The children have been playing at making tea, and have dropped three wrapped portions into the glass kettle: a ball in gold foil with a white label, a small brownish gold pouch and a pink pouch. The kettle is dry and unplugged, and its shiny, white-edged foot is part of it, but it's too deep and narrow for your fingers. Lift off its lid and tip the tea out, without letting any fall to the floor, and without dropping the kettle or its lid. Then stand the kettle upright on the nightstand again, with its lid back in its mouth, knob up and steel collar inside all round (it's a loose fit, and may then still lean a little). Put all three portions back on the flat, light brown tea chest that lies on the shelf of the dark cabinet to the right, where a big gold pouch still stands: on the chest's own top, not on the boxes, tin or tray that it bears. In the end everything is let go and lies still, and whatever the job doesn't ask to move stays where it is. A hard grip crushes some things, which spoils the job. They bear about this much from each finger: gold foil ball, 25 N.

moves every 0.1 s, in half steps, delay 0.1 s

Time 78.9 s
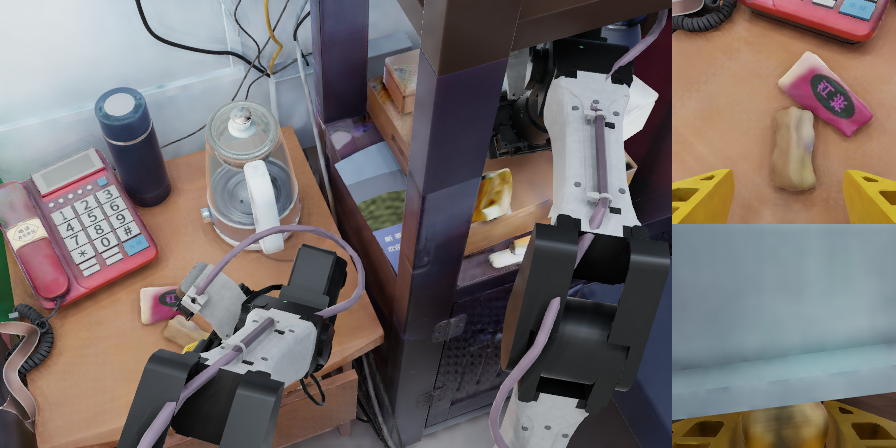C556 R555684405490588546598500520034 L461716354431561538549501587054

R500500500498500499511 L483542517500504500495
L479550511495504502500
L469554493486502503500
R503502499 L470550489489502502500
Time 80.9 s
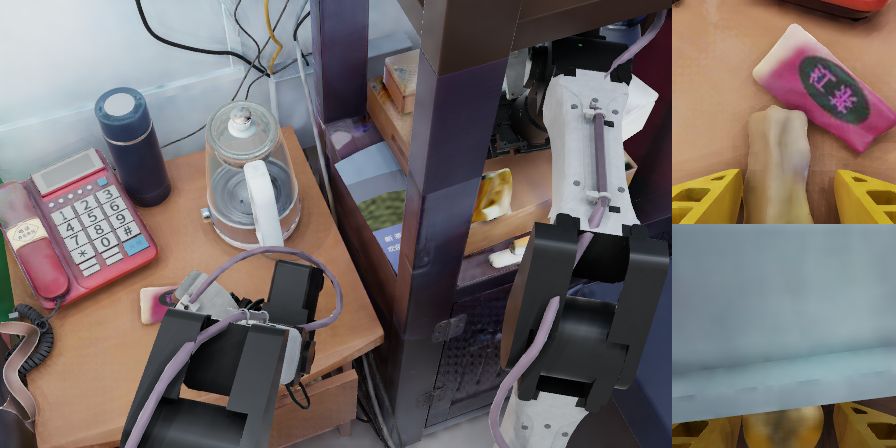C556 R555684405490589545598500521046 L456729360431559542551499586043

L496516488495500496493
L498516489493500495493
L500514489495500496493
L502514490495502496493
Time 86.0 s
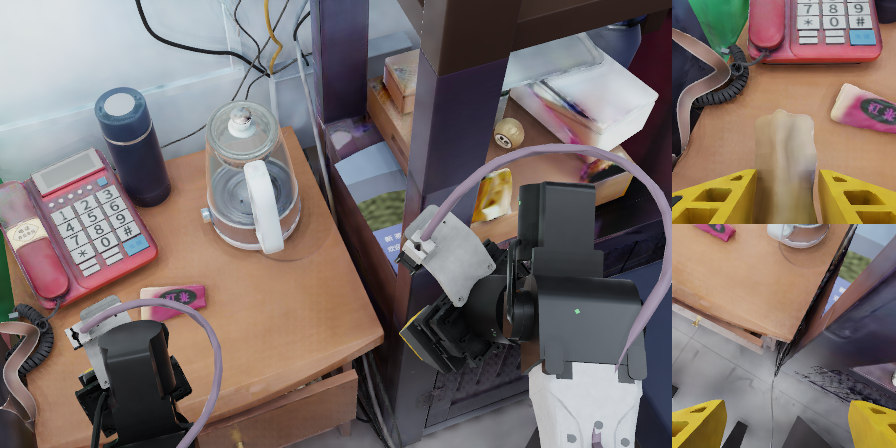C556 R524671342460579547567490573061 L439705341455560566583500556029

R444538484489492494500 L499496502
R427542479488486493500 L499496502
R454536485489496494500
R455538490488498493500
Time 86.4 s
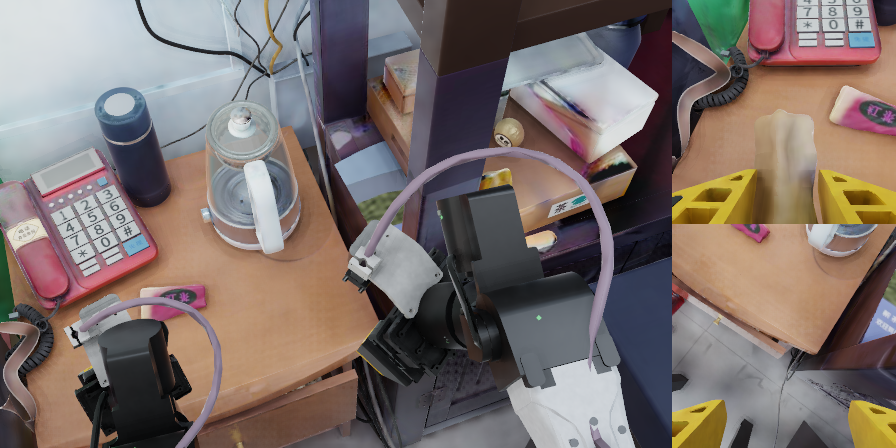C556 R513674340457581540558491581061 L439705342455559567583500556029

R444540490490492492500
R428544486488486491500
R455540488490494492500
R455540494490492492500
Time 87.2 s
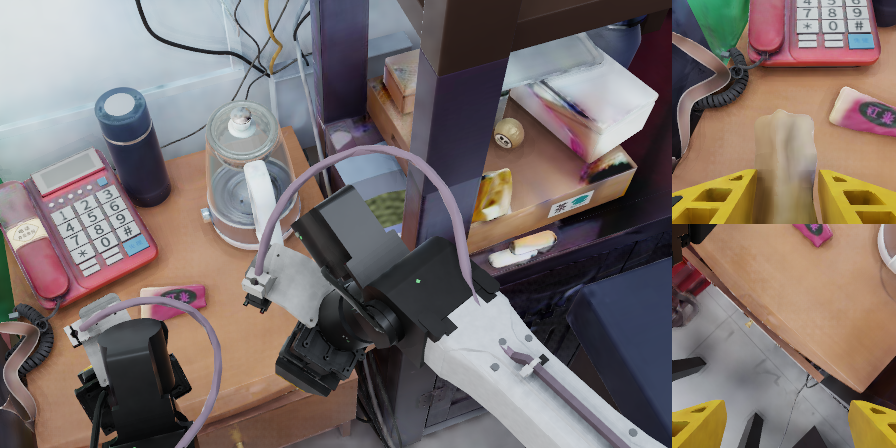C556 R492685339459589523542496591061 L439705342455559567583500556029

R443522515501480498500
R427530520499474497500
R427532524499470497500
R428530529498468499500
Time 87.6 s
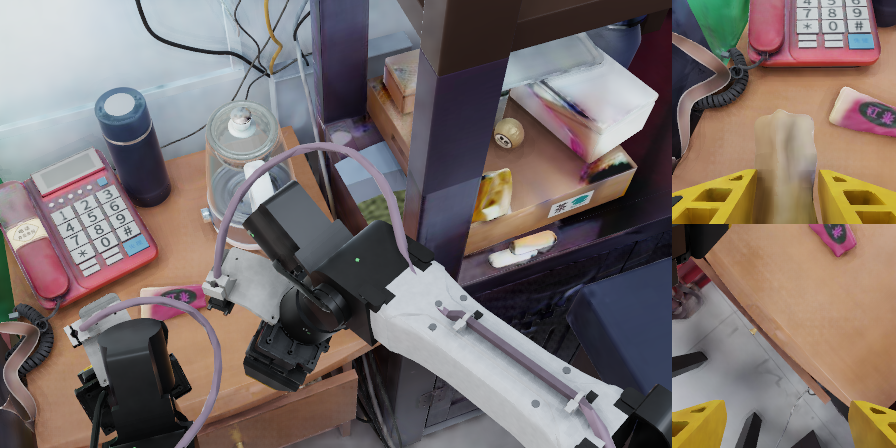C556 R483691343461591517534497594061 L439705342455559567583500556029

R429528529499466502500
R432530534499464504500
R435532538499462504500
R440530540500464504500
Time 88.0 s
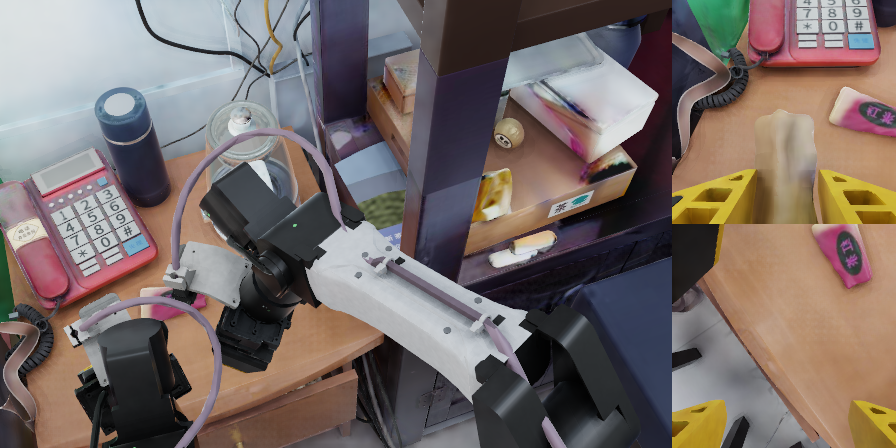C556 R473698350462592509521499598061 L439705342455559567583500556029

R445530546500464506500
R449530551500466506500
R452530555502468507500
R455532554500468506500
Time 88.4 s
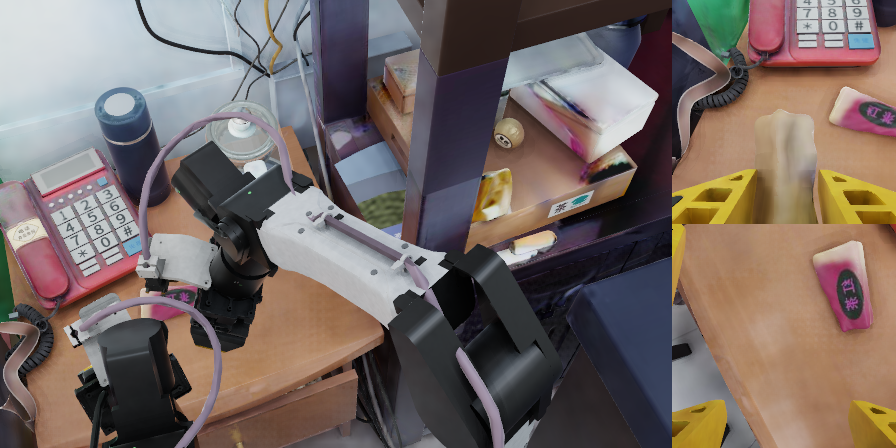C556 R464705359462592502506500600061 L439705342455559567583500556029

R456528550500470506500
R462524544500472506500
R471522532498476506500
R476516523498478506500
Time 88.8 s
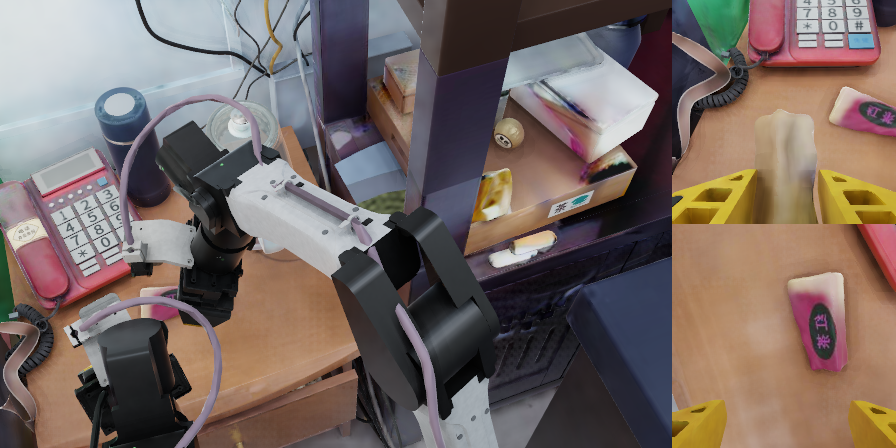C556 R458710367462592498494500600061 L439705342455559567583500556029

R480512520498482506500
R484510515498484506500
R487510512498488506500
R490508511499488504500
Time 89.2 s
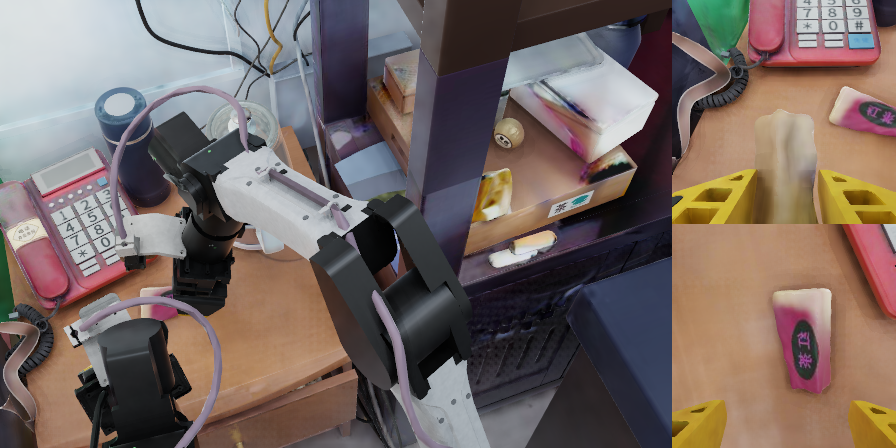C556 R455712371461592495488500599061 L439705342455559567583500556029

R490508509499490504500
R490508509499490504500
R490510509496490505500
R493508506496492505500
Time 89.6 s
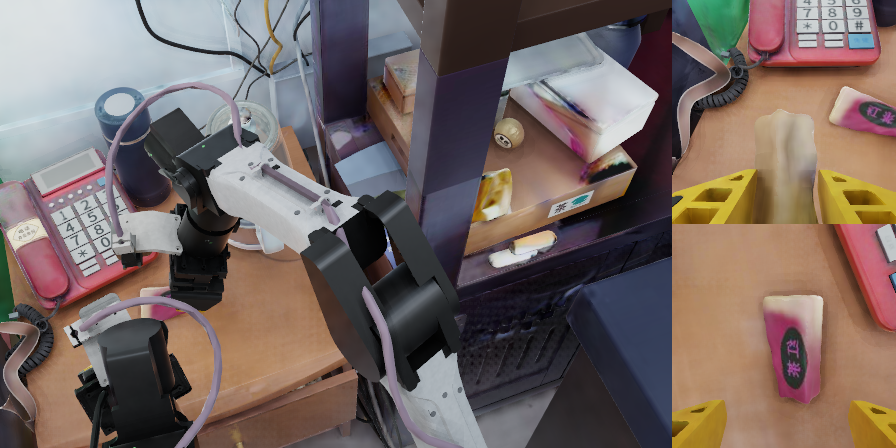C556 R453714373462592494485500599061 L439705342455559567583500556028

R497504501496494505500
R499500497497496503500
R497498497499496504500
R497500497498496506500
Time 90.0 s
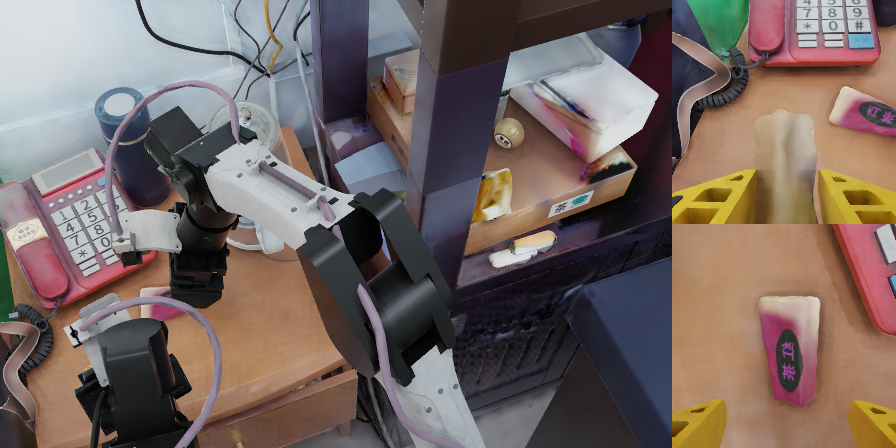C556 R453714374462592494484500599061 L439705342455559567583500556028

R499502497497496503500
hold
hold
hold
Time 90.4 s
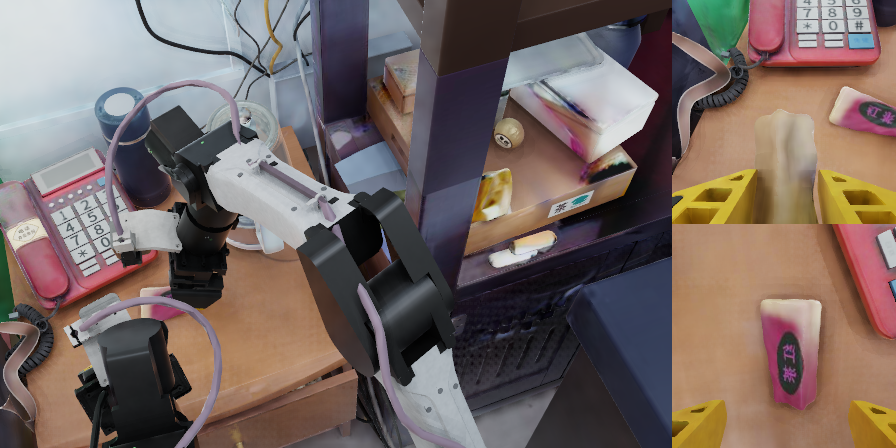C556 R453714373461592492482501598061 L439705342455559567583500556028

hold
hold
hold
hold
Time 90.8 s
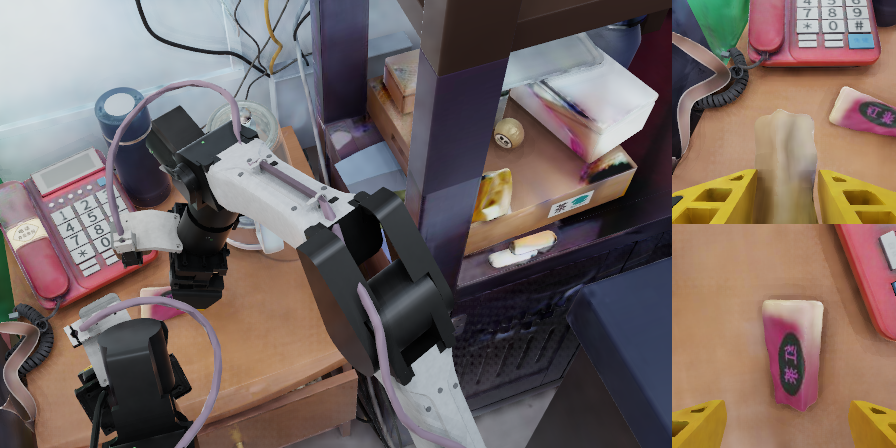C556 R453714373461592492482501598061 L439705342455559567583500556028

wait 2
R493524502500498500500
R488546504501496498500
R484562503501494498500
R486562497501494496500
R488552493501494496500
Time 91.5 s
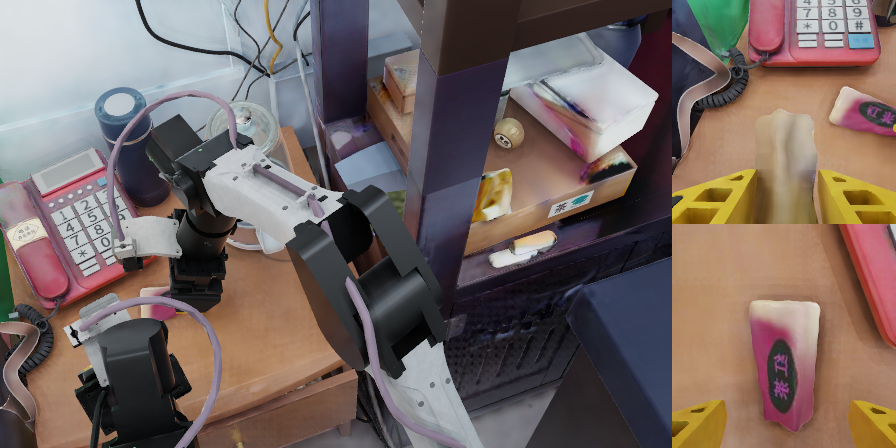C556 R451721375461592491481501598061 L439705342455559567583500556028

R495546490
R497544484
R499542480
R502540477498498495500
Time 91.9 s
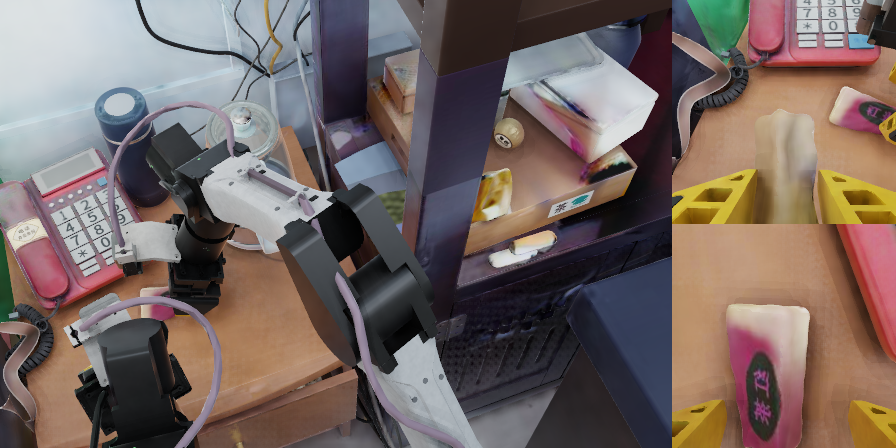C556 R450726377460591492481500598061 L439705342455559567583500556028

R503540475498498495500
R503538474498498495500
R503538474496498494500
R503536474496498494500
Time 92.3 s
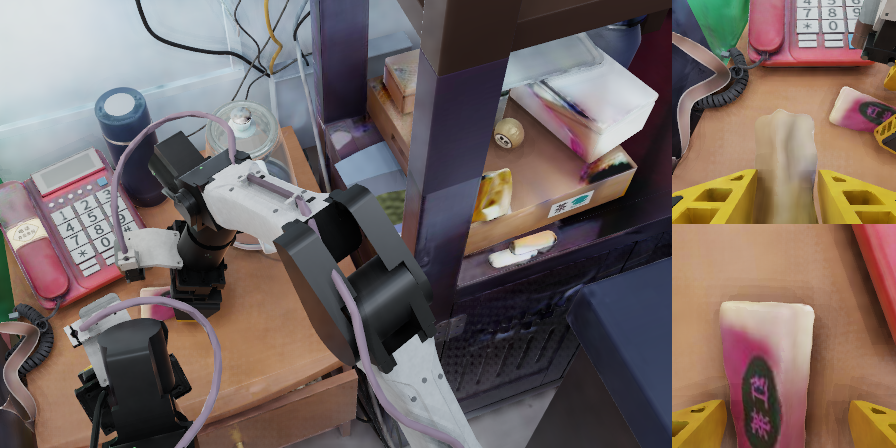C556 R450729376460591492480499598061 L439705342455559567583500556028

R503532475498498495500
R503526475498498495500
R503524475496498494495
R503524475496498492495
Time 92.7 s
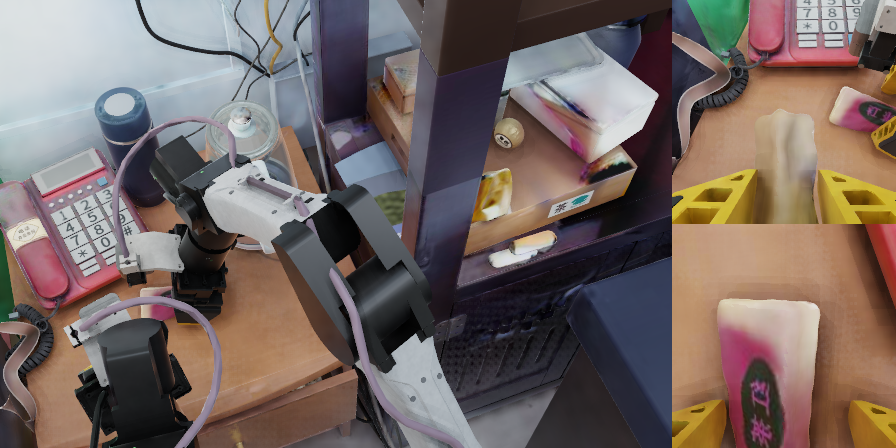C556 R450730376459591493480499598059 L439705342455559567583500556028

R503524475498498493495
R502524477498498493495
R504524478496498492495
R504524478498498493495
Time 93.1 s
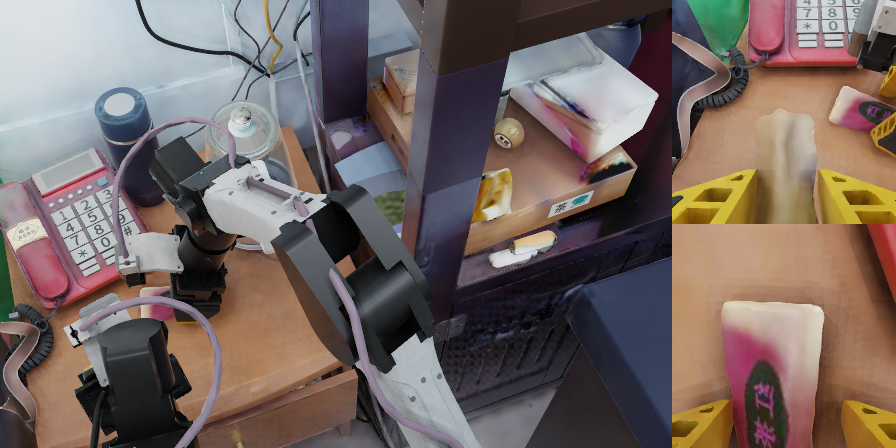C556 R450730375459591492480500598052 L439705342455559567583500556028

R505522481498498493495
R507522481498498493495
R506522483498500493495
R507522486498500493495
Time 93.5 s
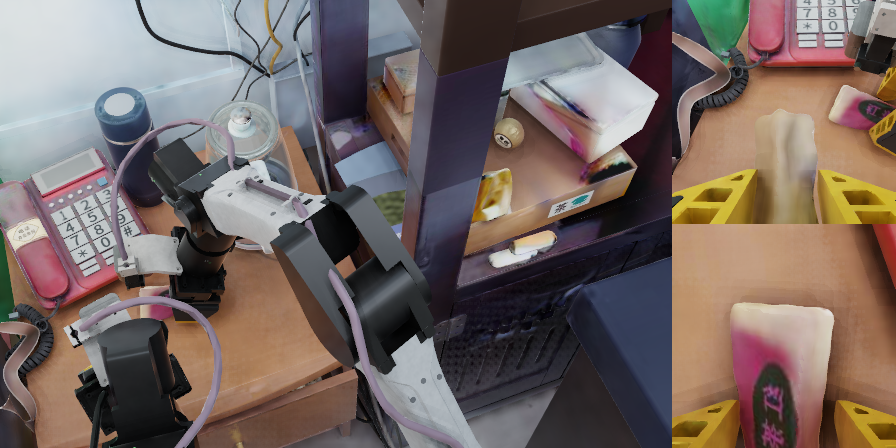C556 R449730375459591492480500598045 L439705342455559567583500556028

R507522486498500493495
R507522488498500493495
R509522488499500491495
R509522488499500491495
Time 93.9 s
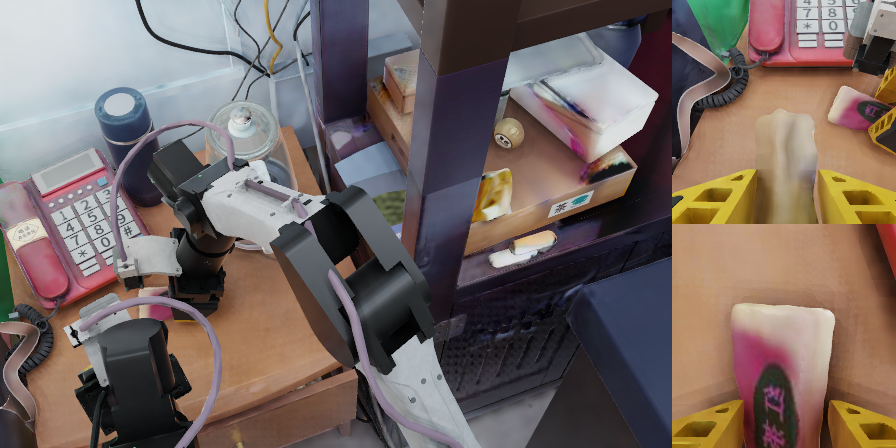C556 R449730374458591491479500598039 L439705342455559567583500556028

R508522490499500491495
R510522491499500491495
R510522491499500491495
R508522490499500491508
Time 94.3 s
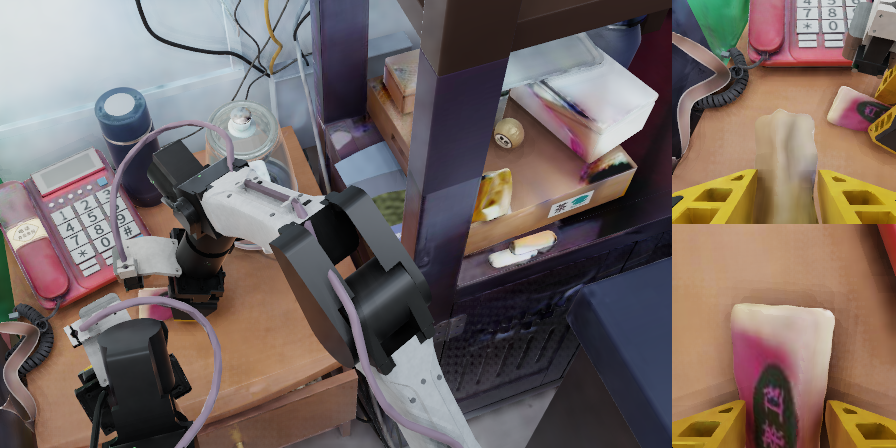C556 R449730374459591491479500598037 L439705342455559567583500556028

R510522491499500491500
R510522491499500491500
R510522491499500491500
R510522491499500491500
R510522491499500491500
R510522491499500491500
R510522491499500491500
R509492486499500491500
R510462485499500491500
R507460488500500494500
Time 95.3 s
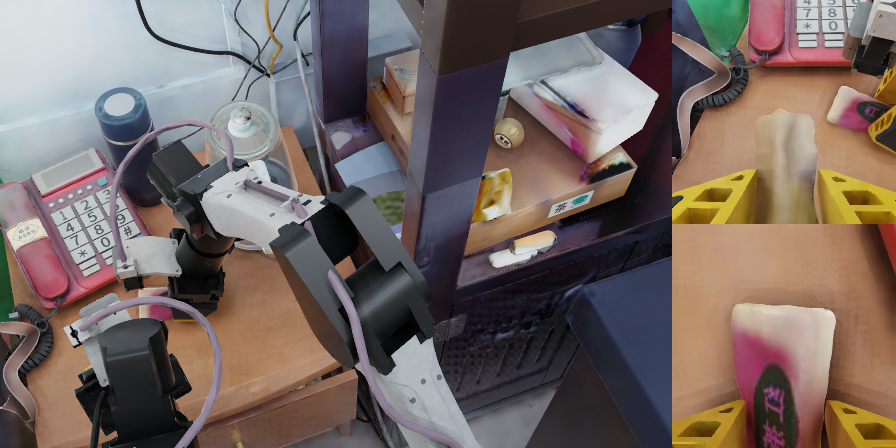C556 R450730373461591489479502598037 L439705342455559567583500556028

R511436487505504498500
R516412487510510502500
R516402485511510504500
R530400477512516507500
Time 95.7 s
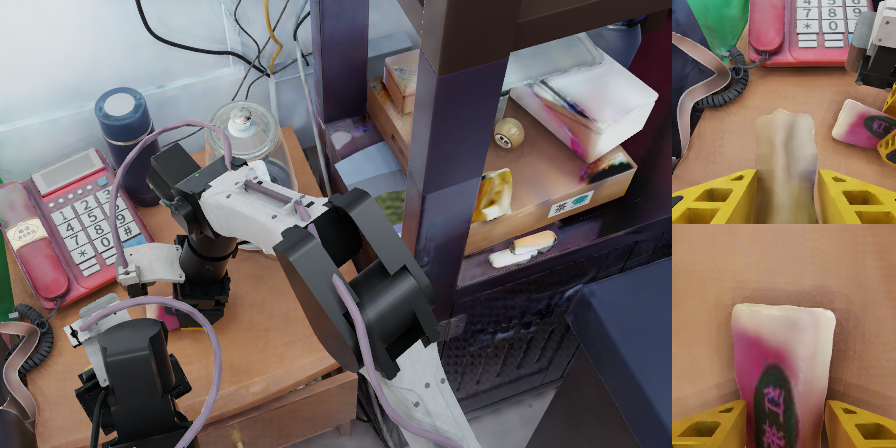C556 R453724369464593489480504598037 L439705342455559567583500556028

R547416466511522504500
R558428460509526503500
R539442476509522503500
R541442477509522503500
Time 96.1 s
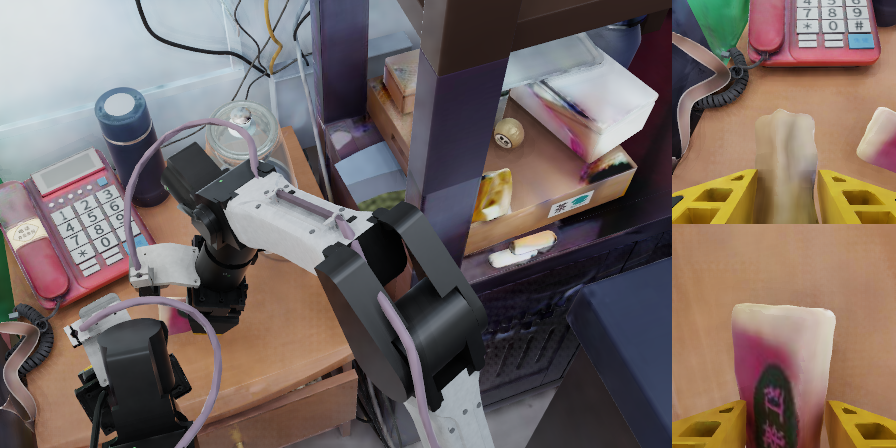C556 R461716362463593495489501599037 L439705342455559567583500556028

R549444471509526503500
R563440462509528503500
R542442479511524504500
R544444480511524504500
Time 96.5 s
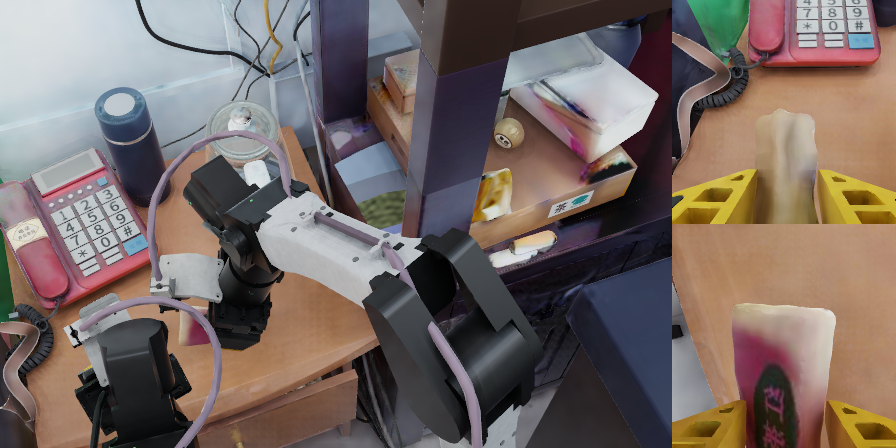C556 R469710356463593501499498600037 L439705342455559567583500556028

R553450473509526503500
R565448462510530502500
R547450477511524504500
R551454476509526503500 L512492515500508500500
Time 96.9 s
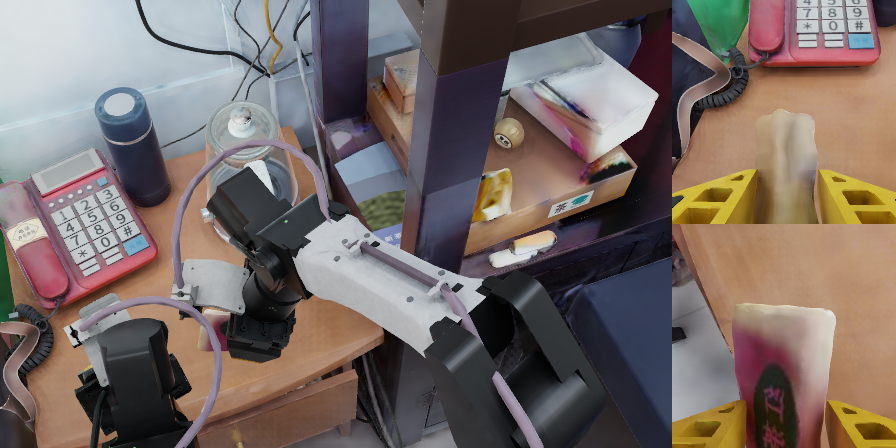C556 R477704351463592509509494599037 L439705342455559567583500556028

R561458467508528501500 L521482529500516500500
R573454459508530501500 L532474542500524500500
R551456476509524503500 L530484535498522499500
R554458482509526503500 L539490538496526499500
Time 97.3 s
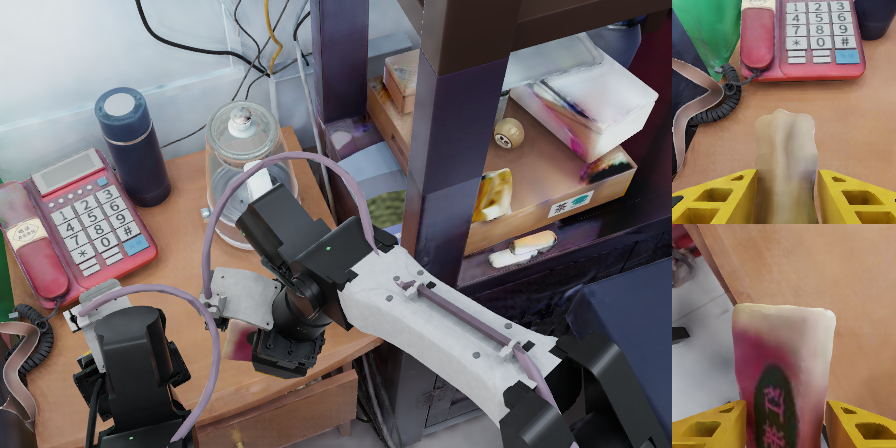C556 R485698344463592515520492598037 L440700346459557571586499551028

R563462479506528500500 L545488545494530498500
R577456471508532501500 L552478556494536498500
R555460489511528504500 L543484544497530497500
R560460493511528504500 L546486543497532497500
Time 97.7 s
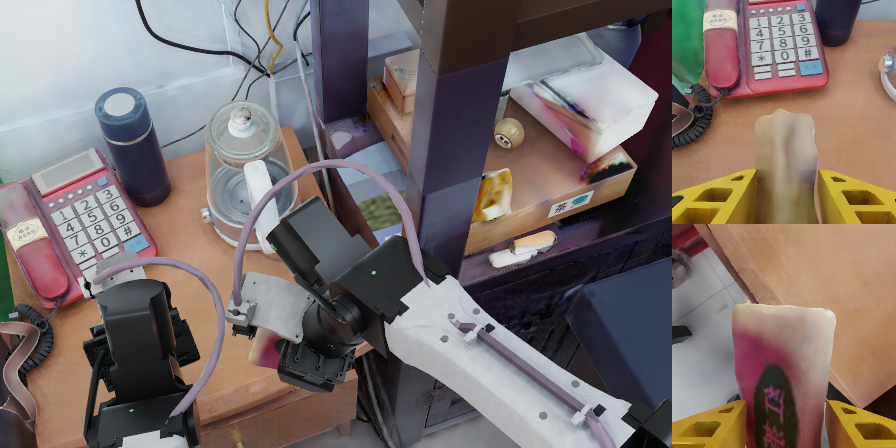C556 R494692340465591521530489595037 L445695353468558575592499540028

R569462492508530503500 L549486546496534499500
R583456488509534503500 L556480555496538499500
R558462494511526504500 L546486543496530499500
R558460500511526504500 L547488541497532497500
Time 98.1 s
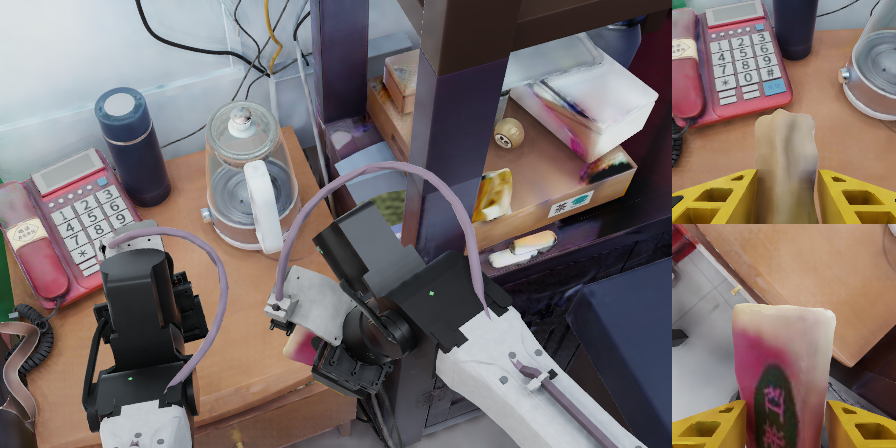C556 R504687337467590528542487590037 L450691360479559578596499527028

R568458502509528503500 L549486546497534497500
R580444504511532504500 L556480555497538497500
R553444507515520506500 L550486542496532499500
R548438514519516507500 L551486540496532499500
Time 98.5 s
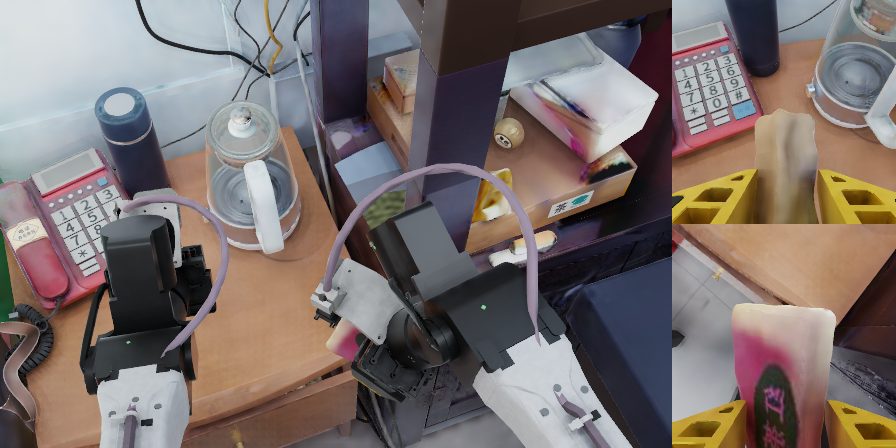C556 R516683337473590533556486582037 L455687367490559580599498514028

R556436515518518509500 L552486545496534499500
R567428516518520509500 L556480555497540497500
R543438512519510507500 L549488541499532497500
R540440513519508507500 L554490539499534497500
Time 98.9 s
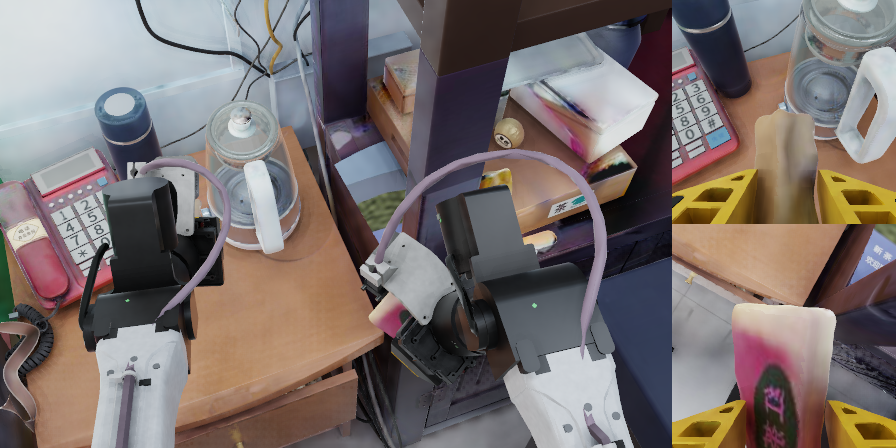C556 R526676340476588541567484573037 L460682374501560580600498500028

R550438514519512507500 L558490541497536497500
R563428521521516508500 L563484549497540497500
R539442515517506506500 L553492537499532497500
R537446516515504506500 L558494534499532497500
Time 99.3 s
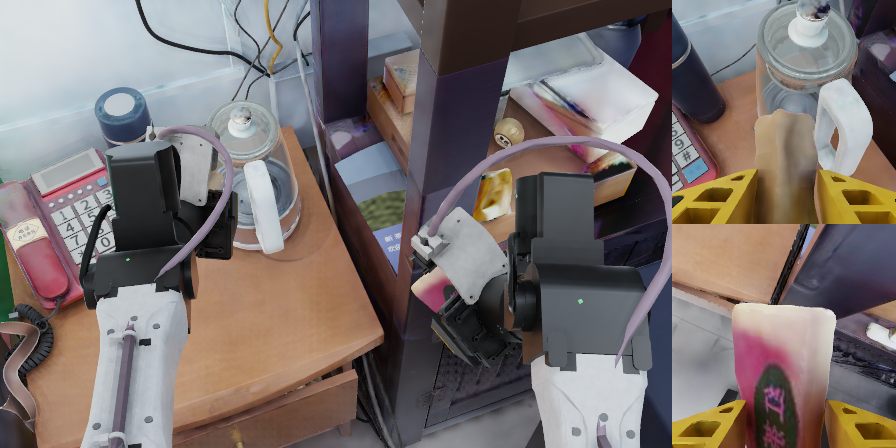C556 R536669342479585548575483563037 L466678381513560579599497486028

R545442517517508506500 L562496534497536497500
R557432523519514505500 L570494541497540497500
R537444516518508503500 L558500528499532497500
R537450520516508504500 L561502525499532497500
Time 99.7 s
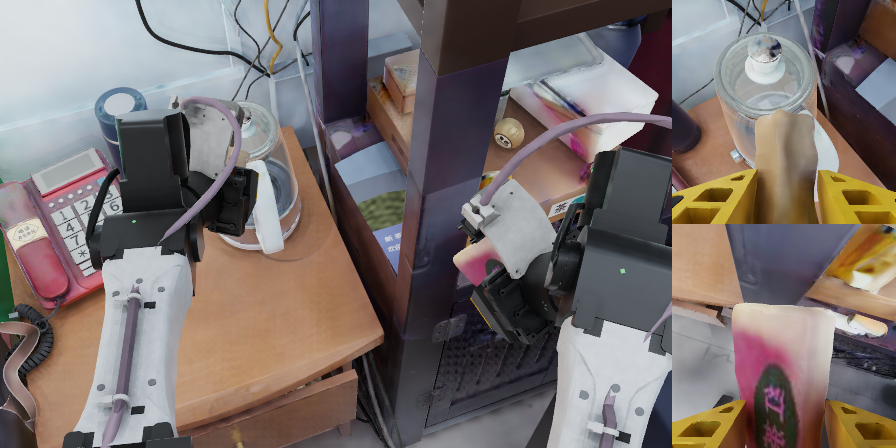C556 R545663346482583552581483556037 L473675386524560576596497472028

R550454525513514505500 L568504523498536499500
R565450533513520505500 L576502530498540499500
R543462522512514502500 L561508520499532497500
R538478529508514503500 L564510517499532497500
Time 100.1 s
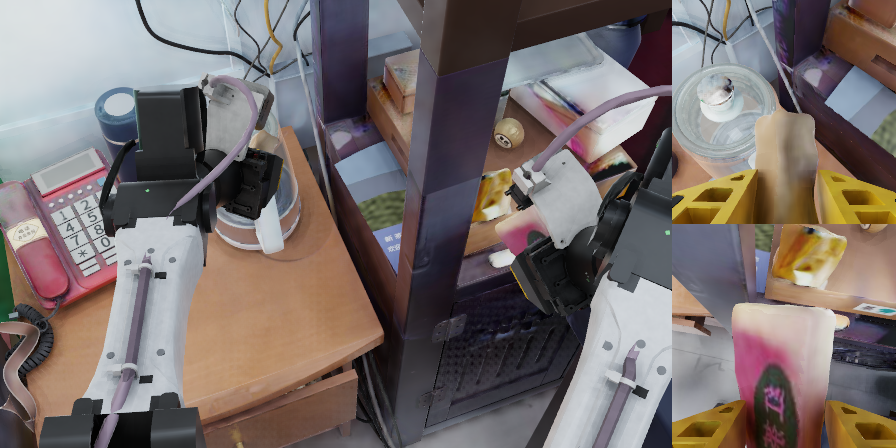C556 R555661351484583554587486547037 L481673390534560572591497459028

R544486538505518504500 L571512516499534497500
R558492551502526505500 L584512521499540497500
R543490535500522504500 L567516514497532497500
R539498534499524504500 L569518510499532497500
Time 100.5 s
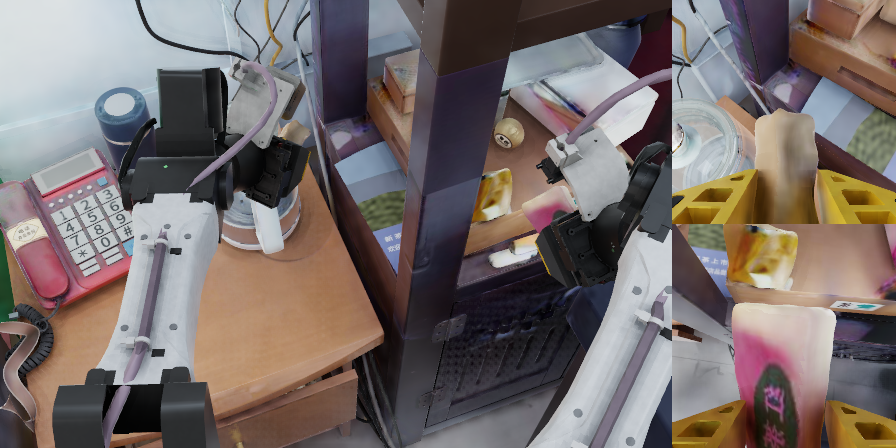C556 R562664358485584552591491541037 L489673393544560567585497447028

R543506539497526501500 L574518506499534497500
R550522550492528504500 L589520507498540499500
R538514535493524502500 L573522504498532499500
R535512537493524502500 L573524504499534497500
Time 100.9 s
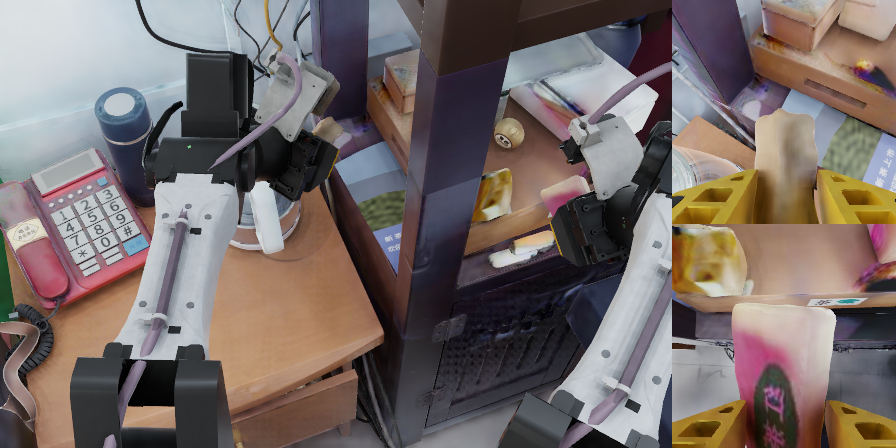C556 R569671365487587547595498531037 L499673394553560560576498435028

R534510547494524500500 L578526501499536497500
R538520559491524501500 L593528502499540497500
R522522561493520502500 L603532500499544497500
R505512562498516499500 L607532499499546497500
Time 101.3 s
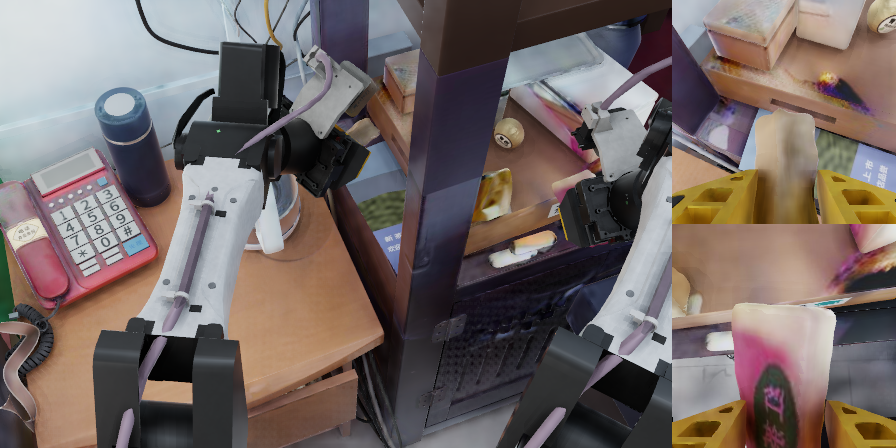C556 R573678373488591541597502523037 L510674395561560552565499424028

R494496556503512497500 L595528497499542497500
R490490556506510496500 L596530501500540500500
R489490553507510494500 L592532504500538500500
R488490549506510496500 L587534507498534499500
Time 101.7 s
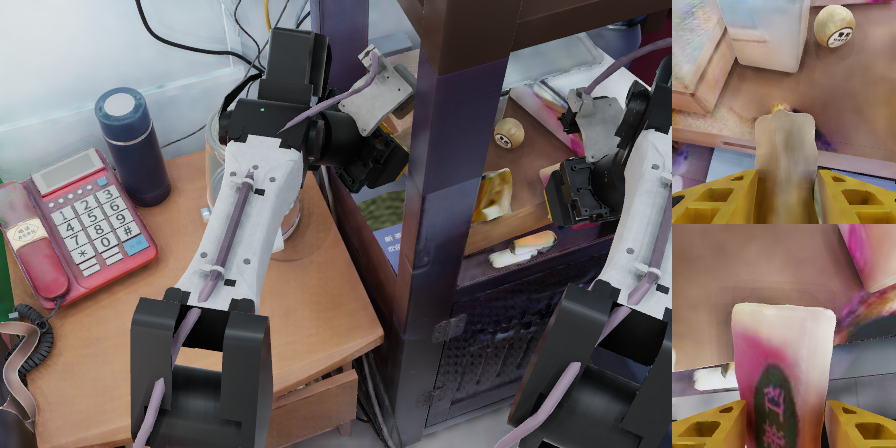C556 R570682382489591540598503521037 L523676397569560540550500414028

R492492538506508496500 L575542504496528499500
R499490532508508496500 L562540506496522499500
R502490524508508496500 L552538504496518500500
R501490520508506496500 L546536502494516500500
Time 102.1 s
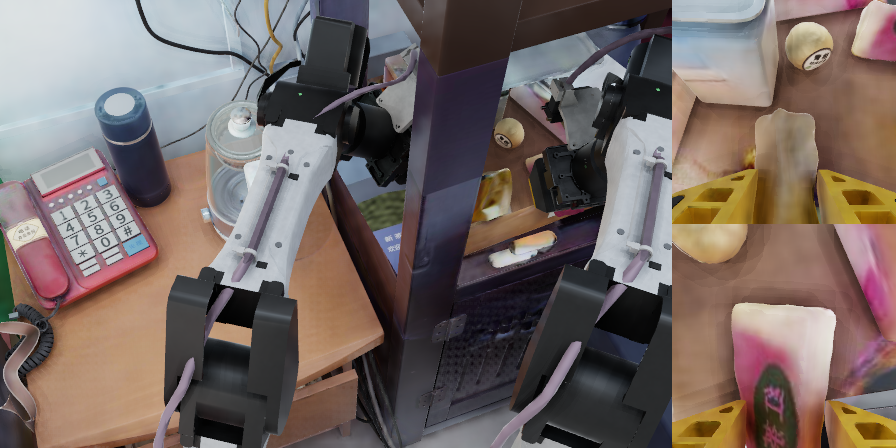C556 R568684386490591540598502519037 L531679399571561533542501409028

R501492513505506498500 L540534500494514498500
R500496511503504497500 L533536497494512498500
R501502509 L529540496494510498500
R500504511 L529542496494510498500
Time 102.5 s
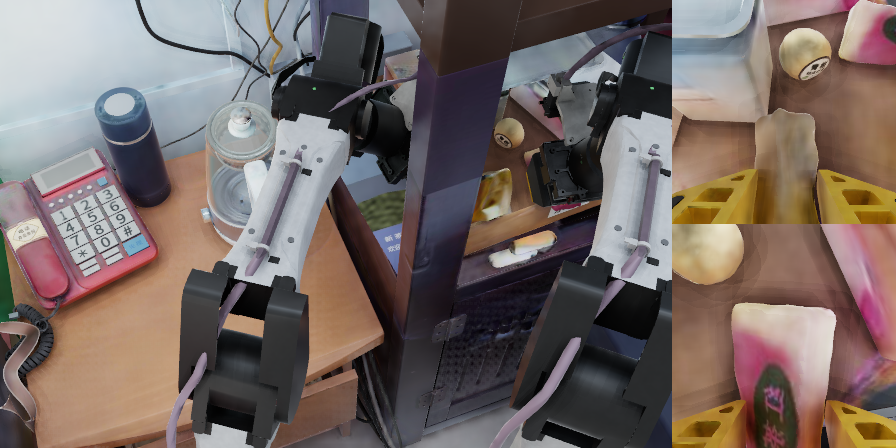C556 R568684389491590542598501519037 L534680399572562532539501408028

R500508506 L531544497494508498500
R498512506 L531548497492508497500
R497510501 L526546493492508499500
R499510497 L522548491490508498500
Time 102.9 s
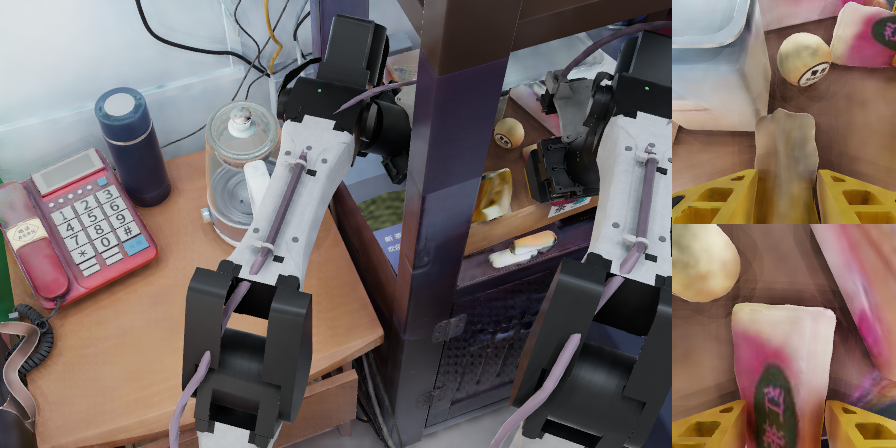C556 R568685390492589544598500519037 L535681400572561532538503408028

R500510496 L520544492490506498500
R500508496 L520542492490506498500
R500508496 L520542492490506498500
R500508496 L520542492490506498500
R500508496 L518536492492506499500
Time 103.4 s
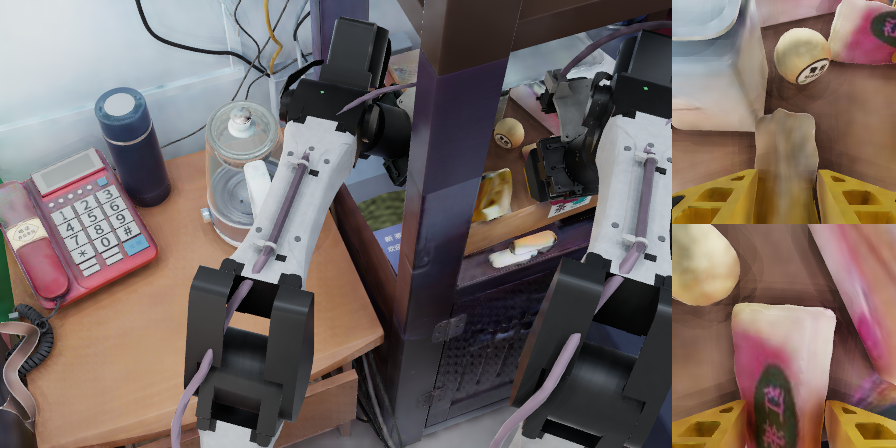C556 R568685390492589544598500518037 L537684400573562530537501407028

R500508496 L511524493494504498500
R498508495 L504514495
R498508493 L502514494
R500508496 L500514496
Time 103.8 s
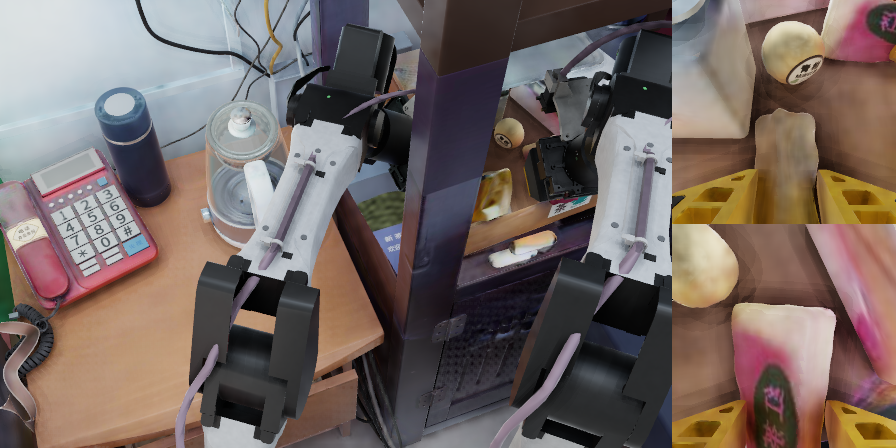C556 R568685391492589544598500518037 L538685400574561528536500407028

R498508493 L499514497
R498508493 L499512497
R498508493 L499512497
R498508493497502501514 L499512497497498503514
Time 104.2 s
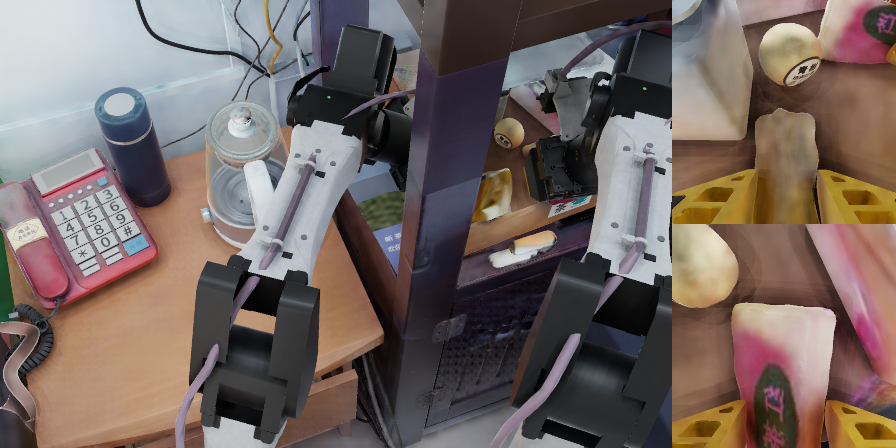C556 R568685391492589544598500518037 L538685399575560528535500406028

R498508493497502501514 L499512497497500503514
R500508494496502500507 L497512497497500503508
R505508493 L496512499
R505508493 L496512499
